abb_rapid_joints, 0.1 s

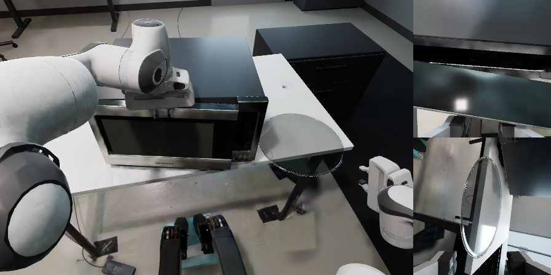R joints 52 -80 -115 -136 -23 178 -129, 422 -629 108, 89 16 -42, 40 16 90, 45. L joints 2 20 -25 -96 9 113 23, 612 36 324, 1 1 -100, -5 -100 -1, 29. Camera 11 -8 854, 67 -10 -74, -15 -99 0
T_ROB_R: MoveAbsJ [52.0,-79.9,-115.3,-135.9,-23.4,178.4,-129.2], vmax, fine, tool0;
T_ROB_R: g_MoveTo 45.0;
T_ROB_L: MoveAbsJ [2.3,19.5,-25.1,-95.8,9.3,113.4,22.7], vmax, fine, tool0;
T_ROB_L: g_MoveTo 28.5;

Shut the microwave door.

T_ROB_R: g_MoveTo 45.3;
T_ROB_L: MoveAbsJ [1.9,20.7,-25.0,-94.0,9.7,112.6,22.6], vmax, fine, tool0;
T_ROB_L: g_MoveTo 30.3;
